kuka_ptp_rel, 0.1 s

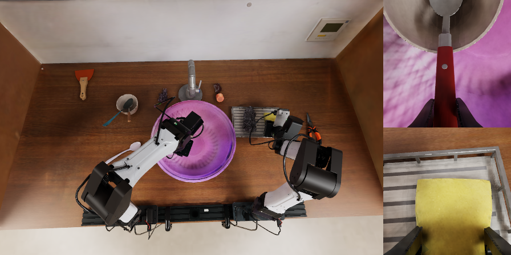R joints -22 104 35 25 -11 -11, 382 -373 25, 72 -9 -68, -12 -99 0, 45. L joints -41 96 71 -62 -8 -20, 248 67 108, 9 8 -99, -35 -93 -11, 17. Camera 28 25 915, 36 -2 -93, -3 -100 1

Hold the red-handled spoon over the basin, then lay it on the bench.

R: GRIP(41.9)
L: PTP_REL {A1 -0.01, A2 -0.13, A3 0.56, A4 -0.64, A5 0.01, A6 -0.01}
L: GRIP(12.4)
